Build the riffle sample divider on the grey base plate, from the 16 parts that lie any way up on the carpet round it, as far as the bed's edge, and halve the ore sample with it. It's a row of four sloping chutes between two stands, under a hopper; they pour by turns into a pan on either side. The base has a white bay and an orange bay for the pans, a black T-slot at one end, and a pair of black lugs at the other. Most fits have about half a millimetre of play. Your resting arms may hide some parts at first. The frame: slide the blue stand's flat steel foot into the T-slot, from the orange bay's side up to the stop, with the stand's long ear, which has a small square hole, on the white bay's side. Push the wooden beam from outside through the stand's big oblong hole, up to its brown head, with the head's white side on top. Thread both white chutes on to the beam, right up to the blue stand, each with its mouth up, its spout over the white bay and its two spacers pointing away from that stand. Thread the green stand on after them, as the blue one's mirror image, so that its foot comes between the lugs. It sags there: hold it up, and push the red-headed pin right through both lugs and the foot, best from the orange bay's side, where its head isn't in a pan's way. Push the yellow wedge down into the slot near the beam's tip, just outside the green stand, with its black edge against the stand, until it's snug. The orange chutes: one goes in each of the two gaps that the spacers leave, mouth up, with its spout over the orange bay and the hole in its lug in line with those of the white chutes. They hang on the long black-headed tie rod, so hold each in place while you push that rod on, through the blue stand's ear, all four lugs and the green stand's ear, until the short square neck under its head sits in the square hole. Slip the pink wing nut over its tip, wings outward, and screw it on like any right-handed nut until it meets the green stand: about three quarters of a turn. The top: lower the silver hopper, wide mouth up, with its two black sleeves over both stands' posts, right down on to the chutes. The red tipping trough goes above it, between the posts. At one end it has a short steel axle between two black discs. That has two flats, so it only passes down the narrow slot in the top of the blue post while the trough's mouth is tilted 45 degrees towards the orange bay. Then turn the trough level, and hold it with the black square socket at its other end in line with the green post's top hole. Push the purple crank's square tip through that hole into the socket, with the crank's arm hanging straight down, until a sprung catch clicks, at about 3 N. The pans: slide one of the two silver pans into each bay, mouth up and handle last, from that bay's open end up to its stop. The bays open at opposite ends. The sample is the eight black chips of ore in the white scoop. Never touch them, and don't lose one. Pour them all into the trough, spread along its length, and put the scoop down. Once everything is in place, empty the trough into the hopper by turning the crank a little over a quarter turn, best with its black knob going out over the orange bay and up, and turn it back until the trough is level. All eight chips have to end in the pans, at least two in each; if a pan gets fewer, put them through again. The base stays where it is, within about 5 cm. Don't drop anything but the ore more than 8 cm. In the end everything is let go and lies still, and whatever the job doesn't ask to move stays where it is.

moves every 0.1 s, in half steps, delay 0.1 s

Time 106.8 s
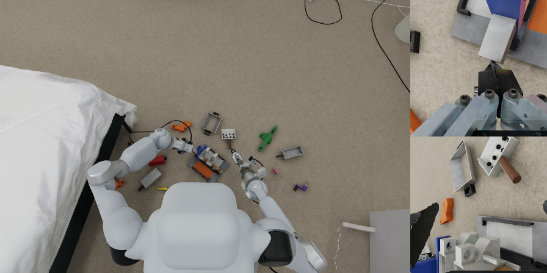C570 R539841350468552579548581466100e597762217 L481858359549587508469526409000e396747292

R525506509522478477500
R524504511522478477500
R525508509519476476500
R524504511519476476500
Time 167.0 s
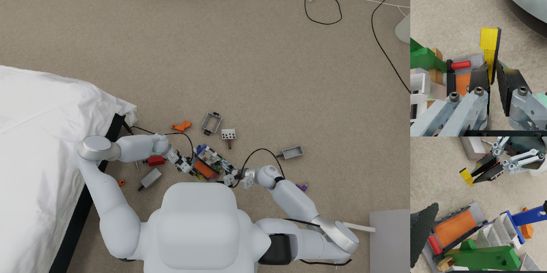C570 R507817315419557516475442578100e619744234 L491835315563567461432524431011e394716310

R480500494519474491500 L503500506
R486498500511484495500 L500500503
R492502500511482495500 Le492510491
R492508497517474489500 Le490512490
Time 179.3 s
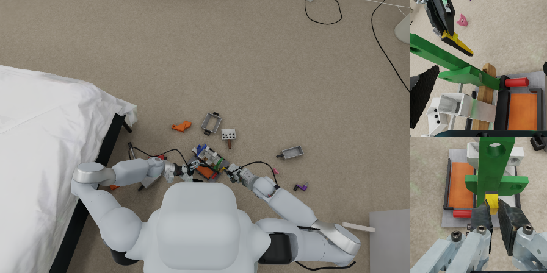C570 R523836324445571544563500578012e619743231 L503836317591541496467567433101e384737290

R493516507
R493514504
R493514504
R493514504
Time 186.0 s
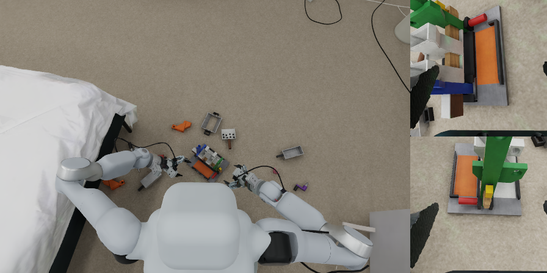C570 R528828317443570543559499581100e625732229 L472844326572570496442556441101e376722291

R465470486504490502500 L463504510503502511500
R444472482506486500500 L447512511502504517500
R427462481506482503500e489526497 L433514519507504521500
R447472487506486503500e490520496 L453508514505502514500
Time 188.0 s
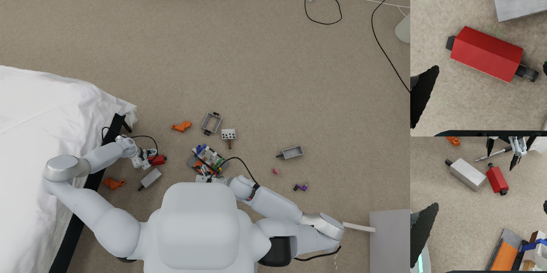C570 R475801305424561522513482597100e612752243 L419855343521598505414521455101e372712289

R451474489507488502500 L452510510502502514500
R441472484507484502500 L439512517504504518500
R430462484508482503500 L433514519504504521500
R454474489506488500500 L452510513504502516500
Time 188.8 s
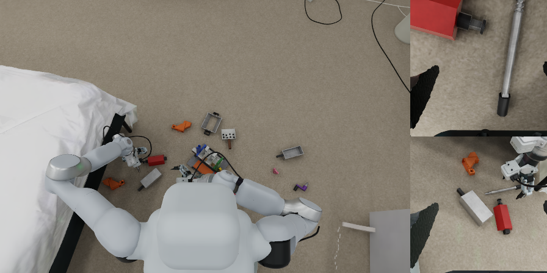C570 R453790300420559511494473596100e597762259 L396859349498599510409503459101e373714290

R454478492506488500500e457520527 L480504505501500507500
R444476487506486500500 L494504497
R432468487507482502500
R455480490504488502500 L499502496
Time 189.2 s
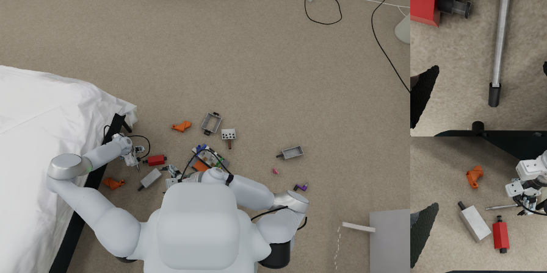C570 R442785297419558505484469594100e587765268 L394860351495599511409500459101e374714291

R455480493506488500500 L499502496
R444478487507484499500 L499502496
R432468487510482502500e431510543
R455480490506488500500e451510521
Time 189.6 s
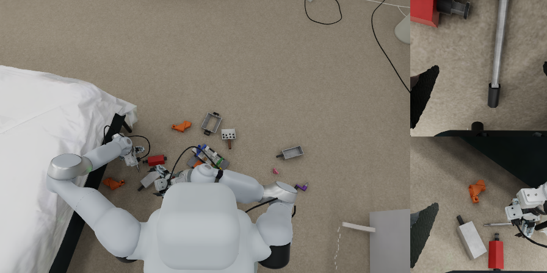C570 R431780295418558500474464590100e577766277 L394860350495599511409500459101e374714291

R452494490504490502500
R439504494504488502500
R432508487504488502500
R456508495504492499500
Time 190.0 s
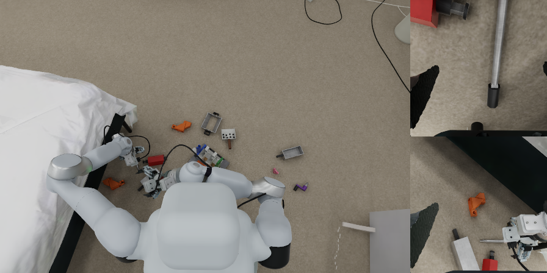C570 R420779293418556495468461586100e567767281 L394860350495599511409500459101e374714291

R470520495
R476530501
R477534497
R482528495
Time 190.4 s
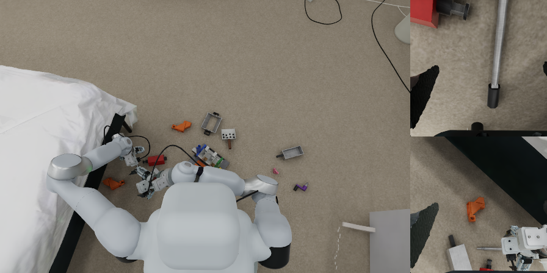C570 R415783293418557494466460585100e561768283 L394860350495599511409500459101e374714291

R486522494
R487518495
R490516496
R490514496
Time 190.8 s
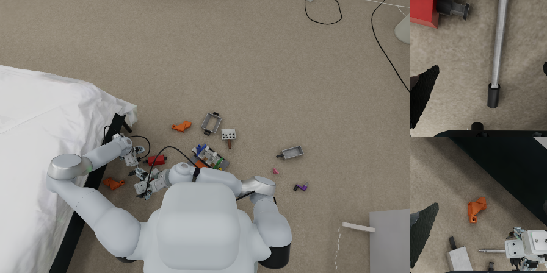C570 R412787293418557494466460585100e560769282 L394860350495599511409500459101e374714291

R490514496
R490514496
R493512496
R497508497
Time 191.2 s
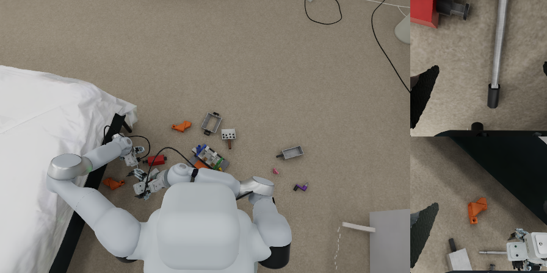C570 R411789292418557494466461585100e558769281 L394860350495599511409500459101e374714291

R497502497
hold
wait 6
L497502503503500500460
L494506506504500502460
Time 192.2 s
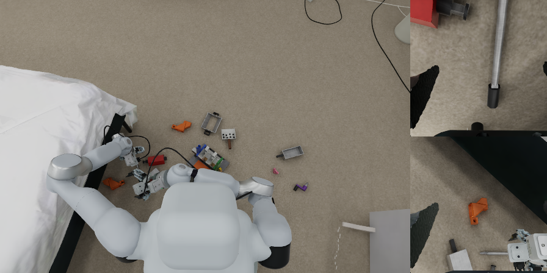C570 R410789292418557494466461585100e558769281 L393860350495599512409500459092e374715291

L493510504506500503460
L493510507507502502460
L494510506507502502467
L491508505506500503479
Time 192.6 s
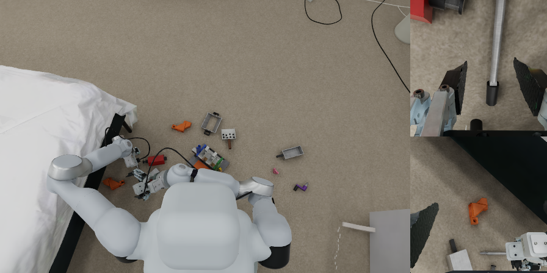C570 R410789292418557494466461585100e558769281 L392862352493598517408500460036e374716290

L491508505506500503492
L493508507507500502500
L488518511510500504500
L484526512511500506500
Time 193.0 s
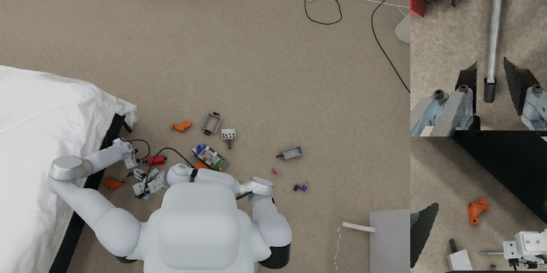C570 R410789292418557494466461585100e558769281 L389864353490597522408500460028e374717290

L488524508508502503500
L493520507
L494518508
L498516507
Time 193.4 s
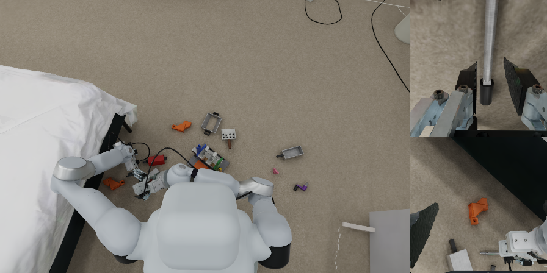C570 R410789292418557494466461585100e558769281 L388868354489596526408500461028e376720290

L497514506
L498510507
L500510508
L500512508
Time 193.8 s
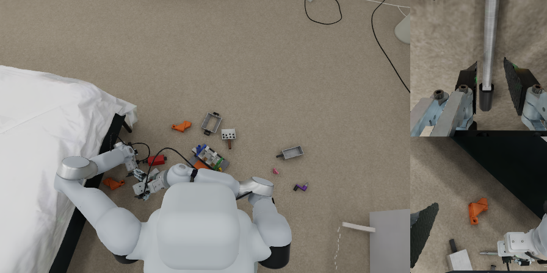C570 R410789292418557494466461585100e558769281 L387871355489596526408500461028e377722291

L500510506
L500504506
L503500506
L506500506
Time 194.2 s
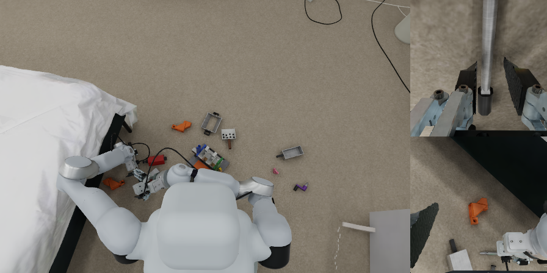C570 R410789292418557494466461585100e558769281 L387872355488596525408499461028e378723292

L504500504
L504500504
L503498503
hold
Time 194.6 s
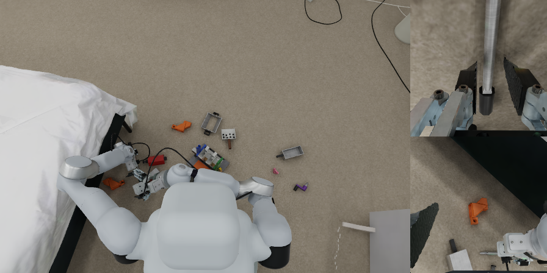C570 R410789292418557494466461585100e558769281 L387872356489596526408500461028e378723292

L501500501500500500472
L501500501500500500472
L501500501500500500483
L499500501500498500491
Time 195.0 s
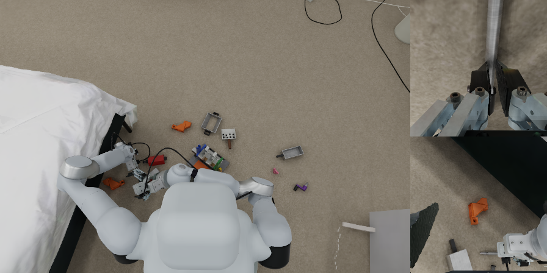C570 R410789292418557494466461585100e558769281 L387872356489596526408500461010e378723292

L499500501500500500491
L497500500501500501491
hold
hold
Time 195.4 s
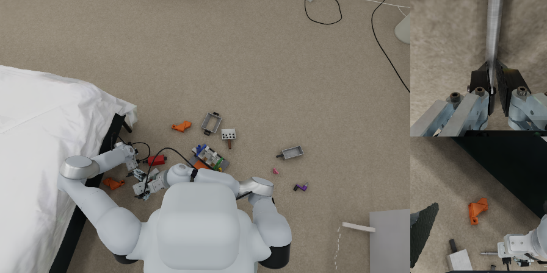C570 R410789292418557494466461585100e558769281 L387872356489596526408500460011e378723292

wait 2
L500484497
L500466497
L501444504
L504434504
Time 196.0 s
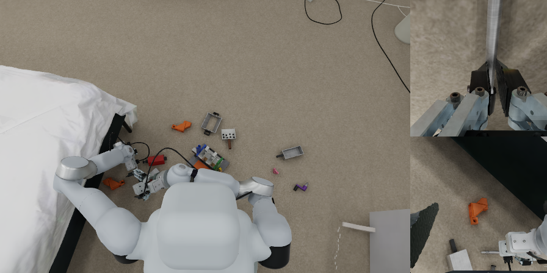C570 R410789292418557494466461585100e558769281 L387866355488596526408499460011e376720290

L507458504
L508486503
L504500499
hold
